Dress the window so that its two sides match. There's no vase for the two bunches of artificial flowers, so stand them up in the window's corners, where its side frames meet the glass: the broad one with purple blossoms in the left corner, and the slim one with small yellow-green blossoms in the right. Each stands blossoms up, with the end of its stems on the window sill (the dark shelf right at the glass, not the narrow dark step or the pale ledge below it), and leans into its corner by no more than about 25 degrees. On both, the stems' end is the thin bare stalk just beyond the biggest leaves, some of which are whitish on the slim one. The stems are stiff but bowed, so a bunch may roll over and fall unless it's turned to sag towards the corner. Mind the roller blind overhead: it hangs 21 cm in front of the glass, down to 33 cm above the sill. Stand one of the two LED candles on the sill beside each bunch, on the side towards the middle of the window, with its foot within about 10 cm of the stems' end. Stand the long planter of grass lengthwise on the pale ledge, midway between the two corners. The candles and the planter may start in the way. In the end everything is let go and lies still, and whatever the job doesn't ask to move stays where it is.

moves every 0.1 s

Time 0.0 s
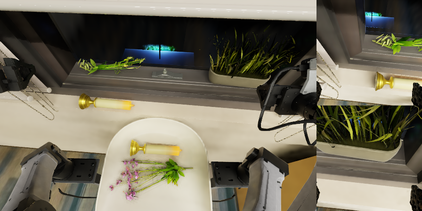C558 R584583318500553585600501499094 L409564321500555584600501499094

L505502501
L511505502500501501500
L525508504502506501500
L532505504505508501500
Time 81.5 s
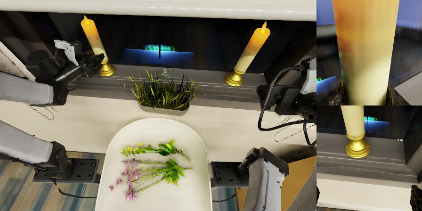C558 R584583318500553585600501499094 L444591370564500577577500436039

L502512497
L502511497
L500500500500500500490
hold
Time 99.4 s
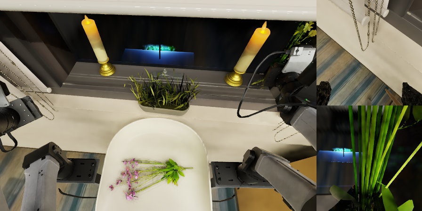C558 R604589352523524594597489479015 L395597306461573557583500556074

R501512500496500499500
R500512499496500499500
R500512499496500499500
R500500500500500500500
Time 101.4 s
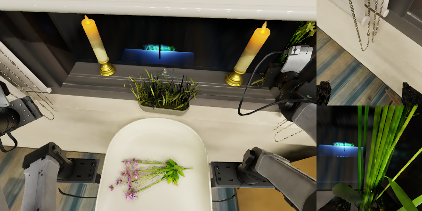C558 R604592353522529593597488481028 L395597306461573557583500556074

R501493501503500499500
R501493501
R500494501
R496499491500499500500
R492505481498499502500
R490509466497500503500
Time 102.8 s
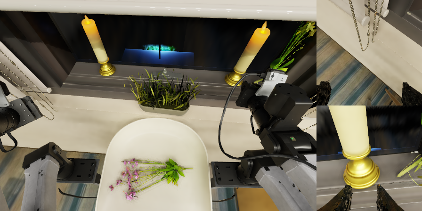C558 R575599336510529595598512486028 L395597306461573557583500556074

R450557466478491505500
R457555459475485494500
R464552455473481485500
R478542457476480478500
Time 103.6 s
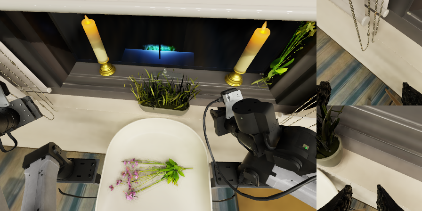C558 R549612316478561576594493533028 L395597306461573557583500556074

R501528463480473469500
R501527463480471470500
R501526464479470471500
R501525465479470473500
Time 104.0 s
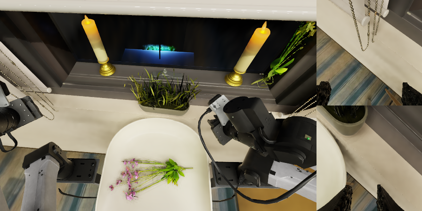C558 R547615309476577560578478559028 L395597306461573557583500556074

R499524465479469474500
R495525465478468477500
R493526465477467479500
R488528466477467483500
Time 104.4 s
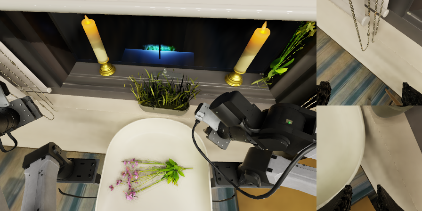C558 R543620302479590539553477582028 L395597306461573557583500556074

R484529467477467486500
R475537467478468490500
R466542469479469494500
R465552465481472498500
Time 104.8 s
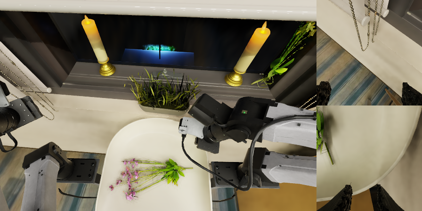C558 R535632295483598513523491597028 L395597306461573557583500556074

R468559461483476500500
R481559458485481500500
R494556458486485497500
R506543464489490495500
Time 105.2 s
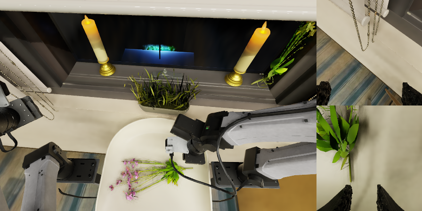C558 R527647286484599498504502600028 L395597306461573557583500556074

R514534469490493492500
R518522477492496493500
R520516482493499493500
R522511485494500493500
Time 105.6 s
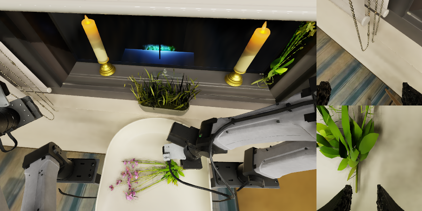C558 R525652282484599495497505600028 L395597306461573557583500556074

R523511485493500492500
R525511484493500492500
R525511484493500491500
R522509487494501492500
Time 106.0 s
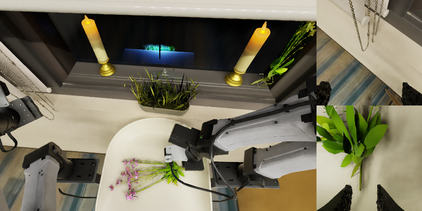C558 R527654281486599492497508600028 L395597306461573557583500556074

R514505491496501494500
R511503494497501496500
R509502496498501496500
R508501497499501497500
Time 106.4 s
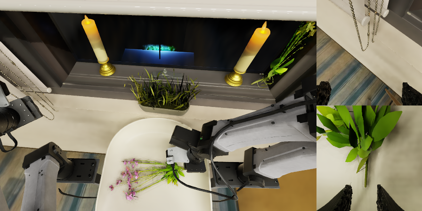C558 R529655279489599490497510599028 L395597306461573557583500556074

R505500499
R503500500
hold
hold
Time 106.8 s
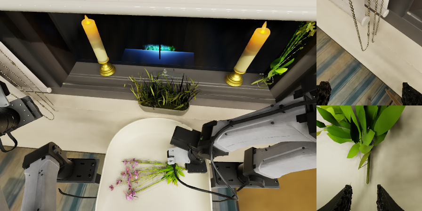C558 R531655278491599489498511599028 L395597306461573557583500556074

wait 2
R499502500
R498504500
R497507500
R495509501
R493510502
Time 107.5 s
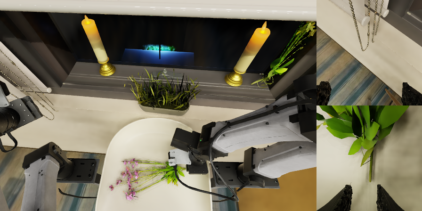C558 R532657277493599488498512599028 L395597306461573557583500556074

R490509502502500503500
R489509503502500504500
R488509503502500504500
R489510503502500504500
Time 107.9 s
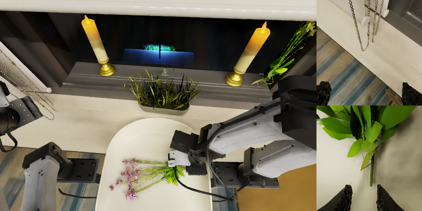C558 R532660277494599488498512599028 L395597306461573557583500556074

R489510503502500504500
R489509503503499504500
R489509503503500504500
R489509503503500504500
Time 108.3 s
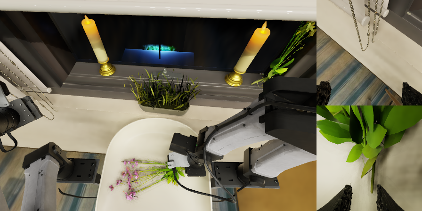C558 R532662276494599488498512599028 L395597306461573557583500556074

R489508504502500504500
R489509505502500504500
R489509505502500504500
R490509504502500504500
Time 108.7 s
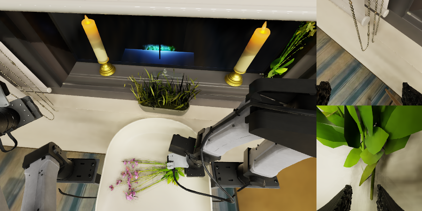C558 R531665276494599488498512599028 L395597306461573557583500556074

R489509504503500504500
R489509503502500504500
R490508503502500504500
R490509504502500504500
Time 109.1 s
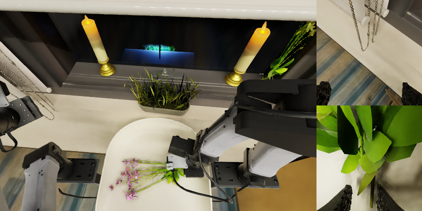C558 R531667276494599488498512599028 L395597306461573557583500556074

R490509504502500504500
R490509503502500504500
R490506503502500504472
R500500500500500500472
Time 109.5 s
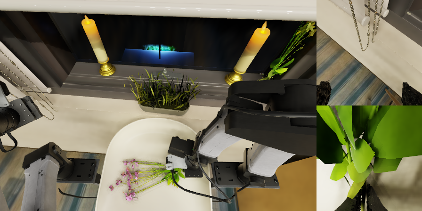C558 R531669276493599488499512599008 L395597306461573557583500556074

R500500500500500500491
R501500500500500500493
R501500500500500500493
R500493500499500503493
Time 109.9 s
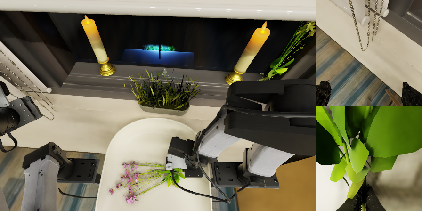C558 R531669276493599488499512599007 L395597306461573557583500556074

R500486501499500506493
R500476500497499510493
R497469501496499514493
R493465503498501517493
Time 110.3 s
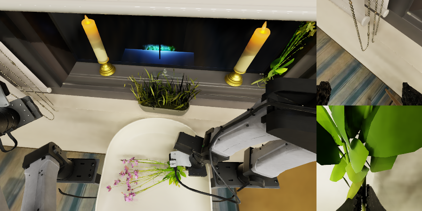C558 R531662277483598488501513599007 L395597306461573557583500556074

R491463504499503517493
R483461509503509519493
R475459515506515520493
R467457519509519523493
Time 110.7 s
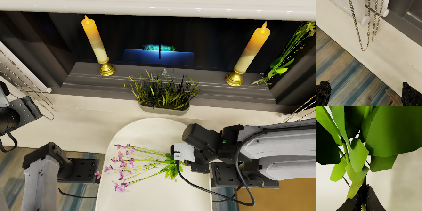C558 R525649280461592495508509599007 L395597306461573557583500556074

R461455524510523526493
R458458526510521527493
R453458529511520529493
R447457531511518531493
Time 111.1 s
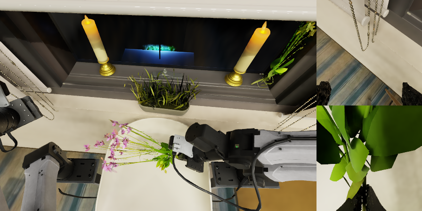C558 R517641284445583508523506597007 L395597306461573557583500556074

R442453531512517534493
R441452532512517535494
R441451531512517536494
R442450532512518536494
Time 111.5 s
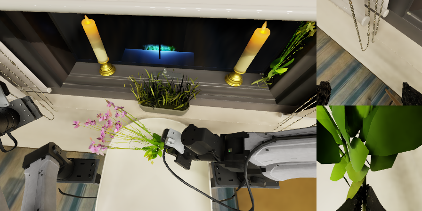C558 R506637289432570522535505594007 L395597306461573557583500556074

R443449533512518536493
R445451534512519534494
R445451535512520533494
R442451535513521532494
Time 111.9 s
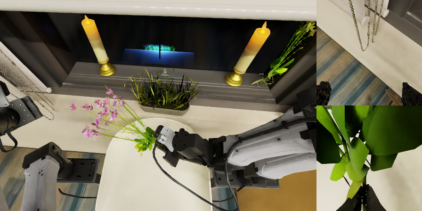C558 R496638295429560536547503588007 L395597306461573557583500556074

R439450537514522533494
R440453537514523531494
R444459537513524528494
R441463539513525526494
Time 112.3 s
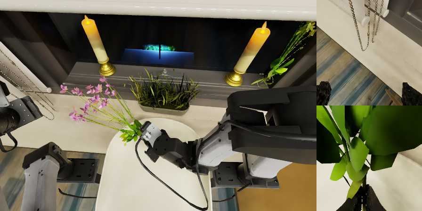C558 R484637301429549551559500581007 L395597306461573557583500556074

R438468542513525524494
R438471547512524520494
R441473550511523517494
R446472554509522514494
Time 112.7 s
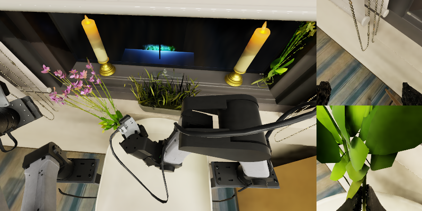C558 R463635311435535567572501570007 L395597306461573557583500556074

R452477558508521509494
R458483561506521506493
R460487561506521504494
R461487557506520502494
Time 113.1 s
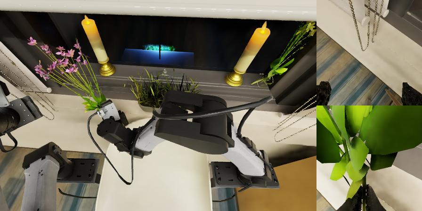C558 R443630329446526580583503555007 L395597306461572557583500556074

R462485555505520502494
R472471546504517502494
R481459538503515503494
R492451527503513503494
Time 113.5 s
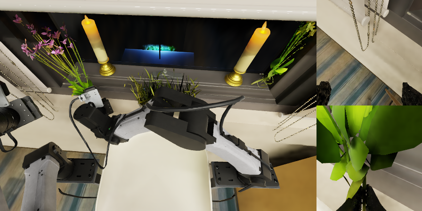C558 R431621341455523586589503545007 L395597306461572557583500556074

R495448521502511504494
R498446519502510504494
R497439519502509506494
R496435529503508509494
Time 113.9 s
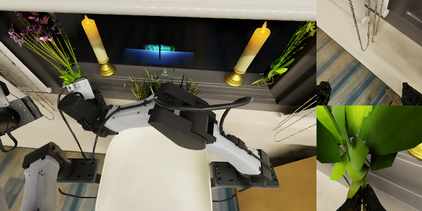C558 R428612344459525588591501542007 L395597306461572557583500556074

R497438538504507511494
R499454544504506511494
R499471545504505509494
R497491536503504506494
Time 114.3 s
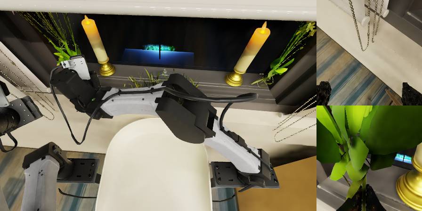C558 R427598355462520590593509537007 L395597306461572557583500556074

R495507527503502504494
R495512518502501502494
R495507515503501503494
R496494513504502505494
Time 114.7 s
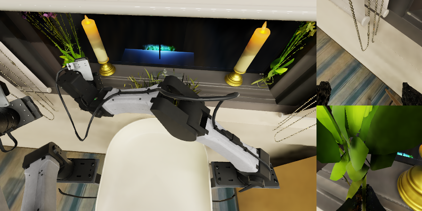C558 R427606358463523590593507537007 L395597306461572557583500556074

R497486513504502506494
R498484511504502506494
R498486510504502505494
R499488510504502505494
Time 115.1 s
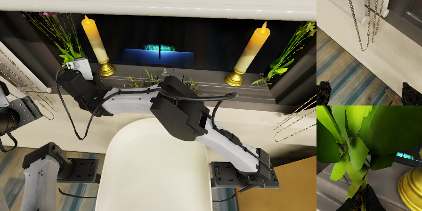C558 R426605359463522590593508537007 L395597306461572557583500556074

R499487510504502505494
R499489510504502505494
R500490507504502504494
R500492504503501503494
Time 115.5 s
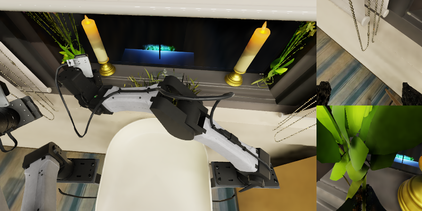C558 R426603361463519591593509536007 L395597306461572557583500556074

R500494501502501502494
R500496500
R500498500
hold
